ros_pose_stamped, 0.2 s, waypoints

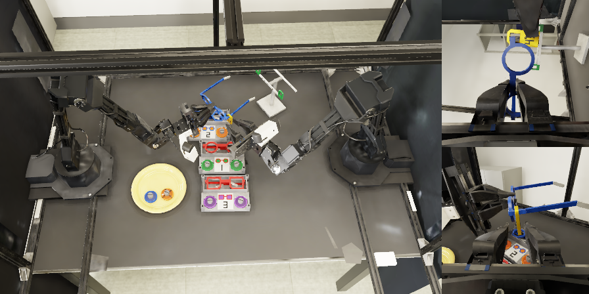R 62 -33 176, 78 62 -1, 62 -78 -4, 23. L 112 25 194, 44 -88 15, 9 -12 -99, 7. Camera -628 38 1175, 52 -3 -86, -5 -100 0
right_pose: {position: {x: 0.0620, y: -0.0325, z: 0.1761}, orientation: {x: -0.675, y: -0.218, z: -0.661, w: 0.245}}
right_gripper: {position: 0.0231}
left_pose: {position: {x: 0.1122, y: 0.0251, z: 0.1941}, orientation: {x: -0.141, y: 0.637, z: -0.735, w: 0.184}}
left_gripper: {position: 0.0070}

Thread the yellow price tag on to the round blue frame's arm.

right_pose: {position: {x: 0.0392, y: -0.0502, z: 0.1810}, orientation: {x: -0.675, y: -0.230, z: -0.645, w: 0.274}}
right_gripper: {position: 0.0237}
left_pose: {position: {x: 0.1246, y: 0.0104, z: 0.1748}, orientation: {x: -0.121, y: 0.634, z: -0.743, w: 0.175}}
left_gripper: {position: 0.0000}
